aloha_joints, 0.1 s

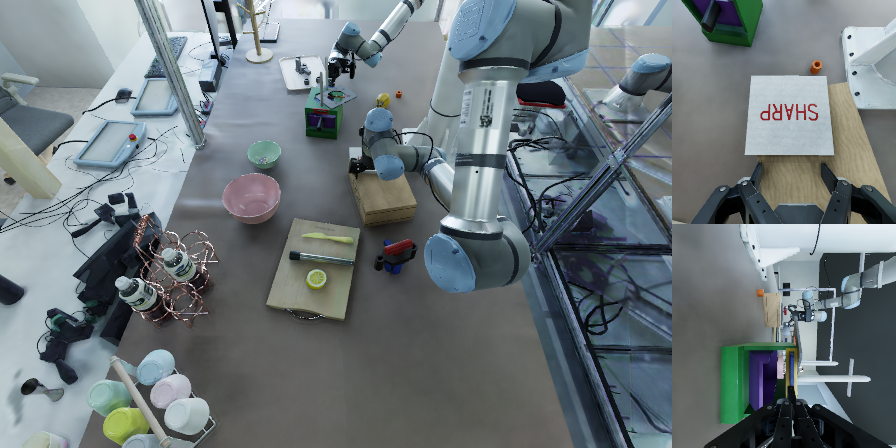R joints 39 -86 89 -136 250 117, 448 -283 123, 13 99 0, 0 0 100, 0. L joints -25 -95 -119 -113 -110 12, 289 244 94, 0 -22 -97, -100 -3 0, 88. Camera 397 1114 1000, 1 -59 -81, -100 -2 1
[-0.434, -1.658, -2.070, -1.975, -1.914, 0.215, 1.00, 0.682, -1.495, 1.553, -2.375, 4.369, 2.042, 0.00]

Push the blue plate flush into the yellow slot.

[-0.434, -1.658, -2.070, -1.975, -1.914, 0.215, 1.00, 0.681, -1.489, 1.552, -2.381, 4.370, 2.041, 0.00]
